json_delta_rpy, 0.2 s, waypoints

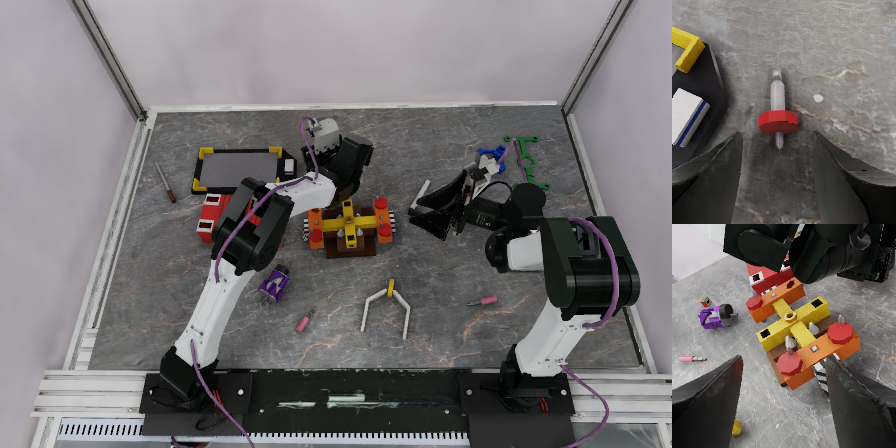R 330 -136 152, 34 94 4, 89 -31 -34, 59. L 549 84 27, 83 42 -38, 44 -90 -3, 48. Camera -172 6 956, 50 3 -86, 1 -100 -3

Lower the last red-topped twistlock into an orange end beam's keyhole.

{"left": {"position": {"x": 13.9, "y": 6.0, "z": -0.7}, "rotation": {"roll": -0.7, "pitch": -0.7, "yaw": 0.9}}}
